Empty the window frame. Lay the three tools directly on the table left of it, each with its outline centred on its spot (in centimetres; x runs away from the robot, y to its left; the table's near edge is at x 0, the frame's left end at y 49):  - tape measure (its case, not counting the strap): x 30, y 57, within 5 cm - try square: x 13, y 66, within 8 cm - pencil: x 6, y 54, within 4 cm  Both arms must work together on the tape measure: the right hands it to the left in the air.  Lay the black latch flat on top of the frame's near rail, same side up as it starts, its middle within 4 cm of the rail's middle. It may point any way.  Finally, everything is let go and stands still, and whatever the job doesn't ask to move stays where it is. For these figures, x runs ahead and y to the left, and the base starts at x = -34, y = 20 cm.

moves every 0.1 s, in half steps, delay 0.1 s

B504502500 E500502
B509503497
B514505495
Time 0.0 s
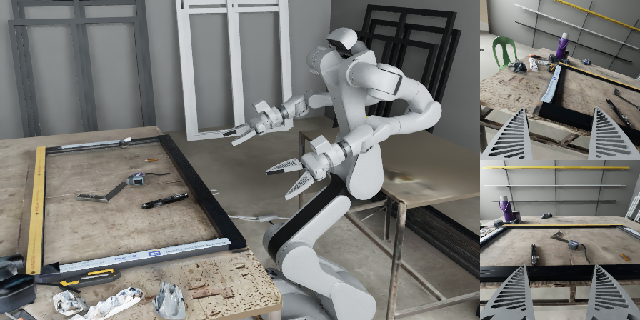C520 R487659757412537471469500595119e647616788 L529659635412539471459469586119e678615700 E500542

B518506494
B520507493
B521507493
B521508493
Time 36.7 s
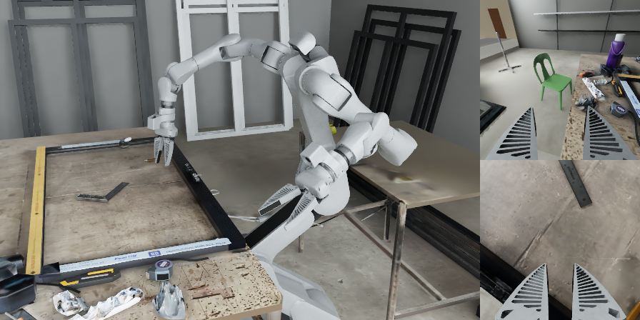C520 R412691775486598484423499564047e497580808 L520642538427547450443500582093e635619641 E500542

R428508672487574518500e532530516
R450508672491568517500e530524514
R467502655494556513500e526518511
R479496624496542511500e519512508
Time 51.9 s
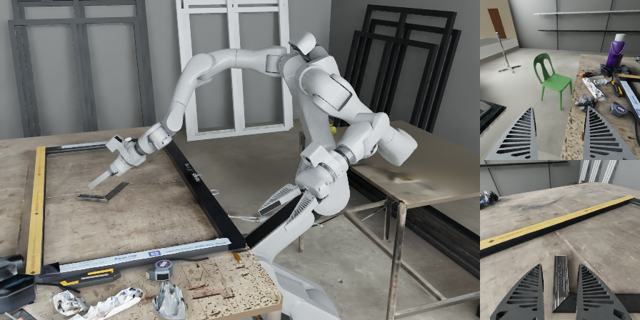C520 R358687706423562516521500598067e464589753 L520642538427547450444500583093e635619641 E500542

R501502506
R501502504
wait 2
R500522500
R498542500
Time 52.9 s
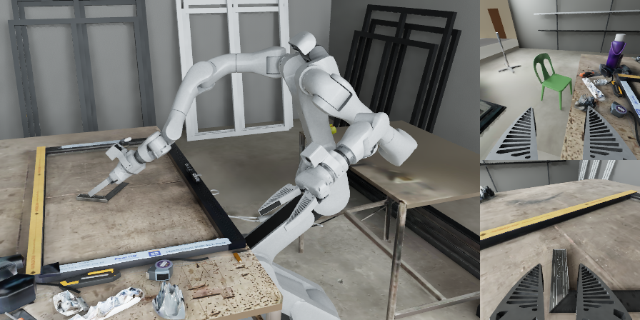C520 R358697707423562517522500598067e465596750 L520642538427547450444500583093e635619641 E500542

R498516489
R499514494
R500514498
R500510498
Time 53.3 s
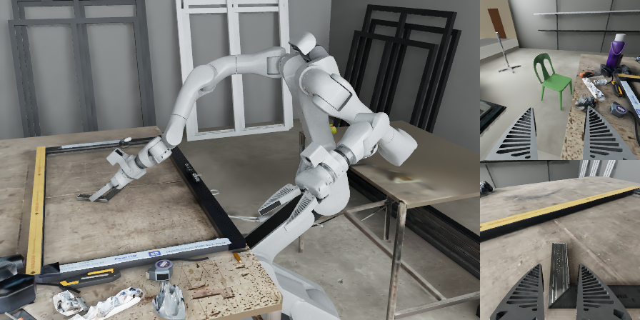C520 R358701706423562517521500598067e466598747 L520642538427547450444500583093e635619641 E500542

R500506498500500500460
R503504496500500500460
R503504496500500500460
R502504498500500500466
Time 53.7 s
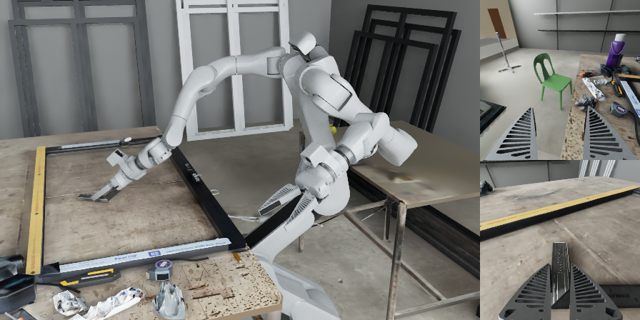C520 R357701706423562517522500598034e466599747 L520642538427547450444500583093e635619641 E500542

R502504498500500500466
R502504498500500500466
R502482498
R502460498
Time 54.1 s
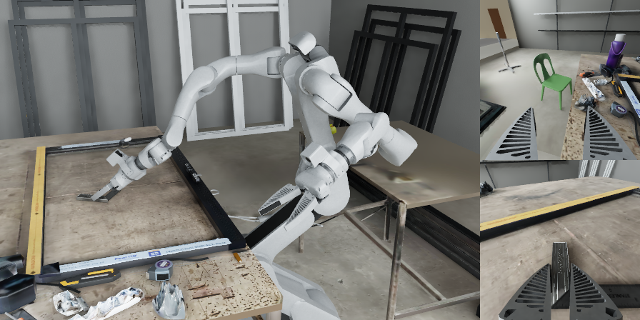C520 R358701706423562517522500598034e466598747 L520642538427547450444500583093e635619641 E500542

R496424499
R492402501
R492430501
R492466499e496468501
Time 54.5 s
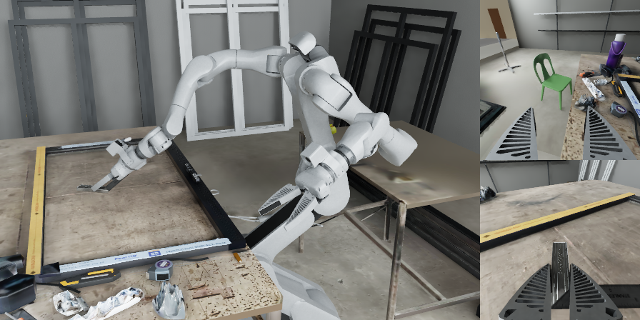C520 R358690706424562517522499598034e464589750 L520642538427547450444500583093e635619641 E500542

R496490499e499486496
R495490493
R497492493
R497494493
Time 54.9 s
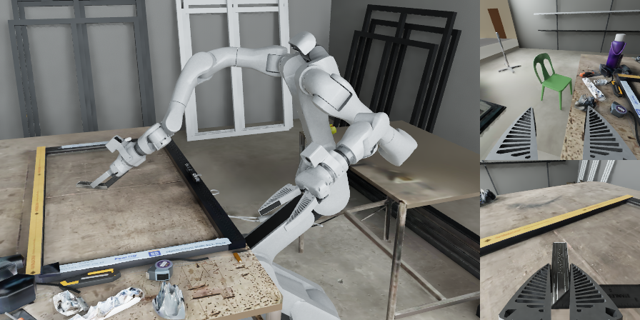C520 R358688707424562518522499598034e463586750 L520642538427547450444500583093e635619641 E500542

R497494495
R496496497
R496496497
hold
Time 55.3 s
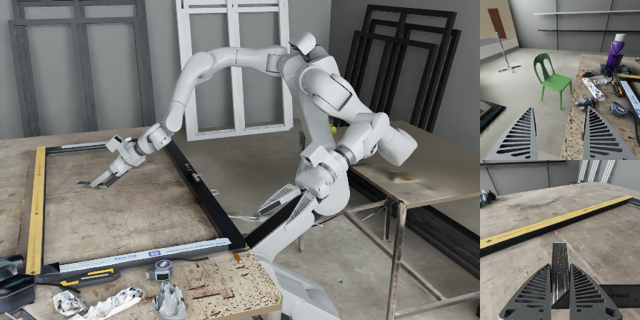C520 R358687706423562517522500598034e463586749 L520642538427547450444500583093e635619641 E500542

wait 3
R501500484500496500490e500500500
R504502434498482500490e499504492
R514506366496464501490e501510482
R536510303496446501490e503516470
R570514251494432499490e505522460
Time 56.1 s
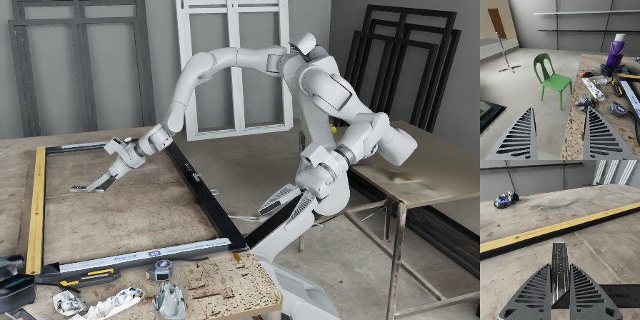C520 R359686687420560502504502600034e464587747 L520642538427547450444500583093e635619641 E500542

R611514215494422499490e507526452
R661514200494414499490e510530447
R614516322498446498490e508520467
R643514329498444498490e510522465
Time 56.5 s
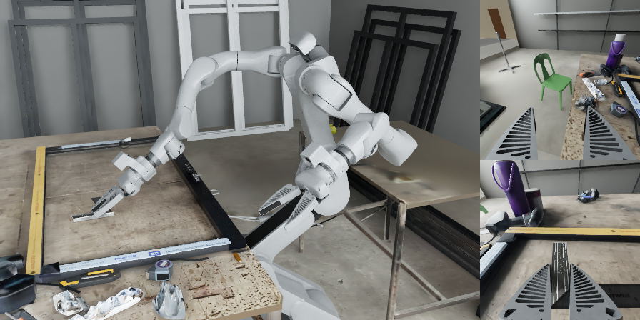C520 R380685632431559458453506588034e465591738 L520642538427547450443500582093e635619641 E500542

R712504279498420502490e515528454
R669512342498442498490e513522464
R684516373500444498490e515522462
R748506348500424502490e521526451
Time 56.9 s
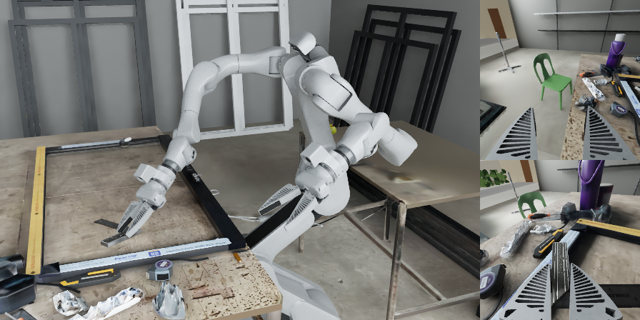C520 R409685601452557434423507563034e467595732 L520642538427547450444500583093e635619641 E500542

R695508394502446498490e517520462
R684514426504450499490e519522465
R732508425504434503490e524524458
R769512434506426503490e530526449
